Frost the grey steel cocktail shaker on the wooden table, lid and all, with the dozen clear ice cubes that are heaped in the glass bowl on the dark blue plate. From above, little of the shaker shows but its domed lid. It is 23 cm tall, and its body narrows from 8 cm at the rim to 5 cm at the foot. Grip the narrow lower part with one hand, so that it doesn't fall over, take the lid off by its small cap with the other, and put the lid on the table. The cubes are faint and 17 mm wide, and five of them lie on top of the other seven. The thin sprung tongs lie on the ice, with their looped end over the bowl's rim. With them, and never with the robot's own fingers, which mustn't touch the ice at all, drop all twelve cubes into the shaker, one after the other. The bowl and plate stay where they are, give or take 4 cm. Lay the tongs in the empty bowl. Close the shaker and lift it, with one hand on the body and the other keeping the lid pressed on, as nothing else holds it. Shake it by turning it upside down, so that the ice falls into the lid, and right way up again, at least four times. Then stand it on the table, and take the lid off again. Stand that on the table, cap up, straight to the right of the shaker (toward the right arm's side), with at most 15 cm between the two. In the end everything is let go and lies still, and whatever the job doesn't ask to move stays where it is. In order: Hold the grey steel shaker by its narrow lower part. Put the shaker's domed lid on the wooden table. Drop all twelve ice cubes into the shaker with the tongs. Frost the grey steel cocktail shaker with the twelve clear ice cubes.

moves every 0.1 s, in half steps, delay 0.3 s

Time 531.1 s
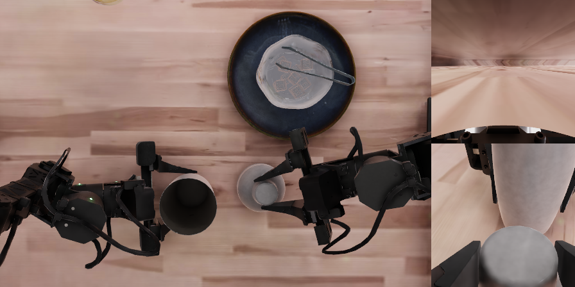C592 R521659226411539476474499597041 L496672224597524504496500600070

R500508500
R502508500
R500508500
R500510500
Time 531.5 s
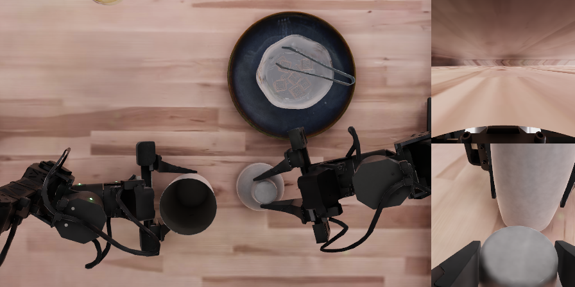C592 R521661226411539477474499597041 L496672224597524504496500600070

R500508500
R500508502498500498490
R500508502
R502508500
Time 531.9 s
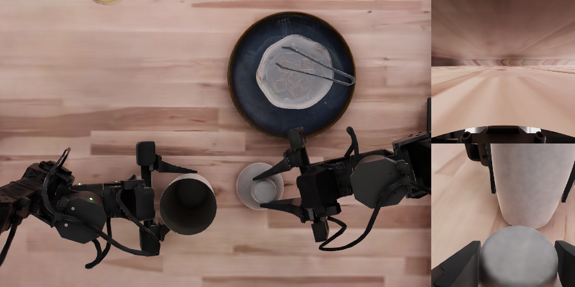C592 R521662226411539477474499597041 L496672224597524504496500600070

hold
hold
hold
hold
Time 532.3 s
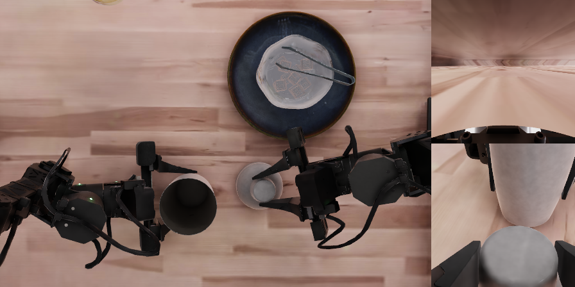C592 R520663226411539476474500597041 L496672224597524504496500600070

R500502500500500500540
R500500500500500500540
R500500500500500500531
R500500500500500500511
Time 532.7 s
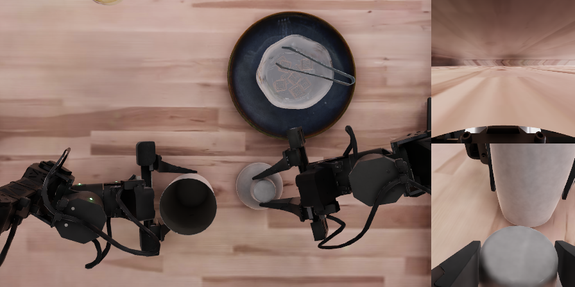C592 R521664226411539476474500597045 L496672224597524504496500600070

hold
hold
hold
R500488500
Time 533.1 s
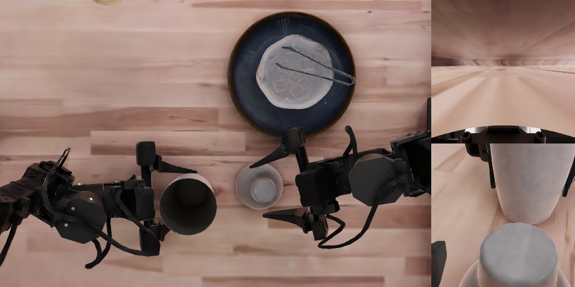C592 R521664226411539476474500597079 L496672224597524504496500600070

R500476500
R500470500
R498468500
R498468500
R500466498
R500466498
